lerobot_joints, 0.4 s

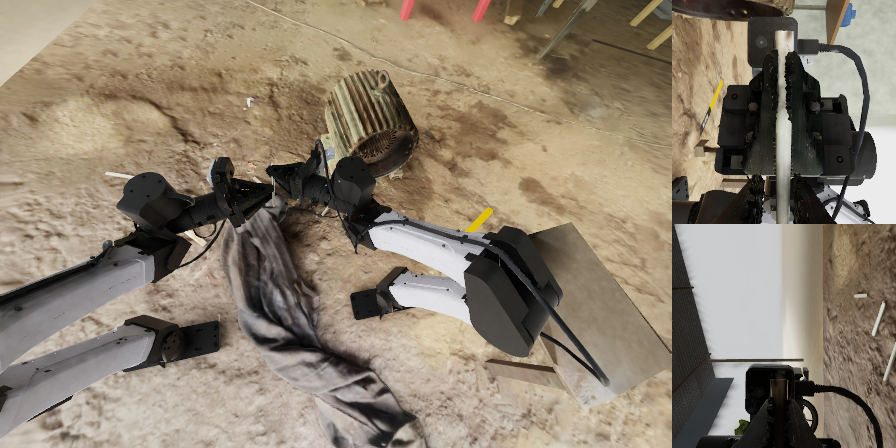R joints 30 69 27 41 -26 91, 288 -16 243, 57 82 -3, -3 -1 -100, 6. L joints -27 72 27 44 50 -90, 238 -3 243, 21 -98 0, 2 0 100, 17. Camera -43 -46 651, 41 -18 -90, -20 -97 10
{"right_j1.pos": 29.6, "right_j2.pos": 68.9, "right_j3.pos": 26.7, "right_j4.pos": 41.1, "right_j5.pos": -26.4, "right_j6.pos": 90.8, "right_grip.pos": 7, "left_j1.pos": -26.5, "left_j2.pos": 71.6, "left_j3.pos": 26.7, "left_j4.pos": 44.3, "left_j5.pos": 50.5, "left_j6.pos": -90.2, "left_grip.pos": 18}

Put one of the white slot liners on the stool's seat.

{"right_j1.pos": 29.1, "right_j2.pos": 68.5, "right_j3.pos": 26.2, "right_j4.pos": 40.9, "right_j5.pos": -27.2, "right_j6.pos": 90.5, "right_grip.pos": 0, "left_j1.pos": -26.2, "left_j2.pos": 71.7, "left_j3.pos": 27.0, "left_j4.pos": 44.1, "left_j5.pos": 51.0, "left_j6.pos": -90.2, "left_grip.pos": 19}
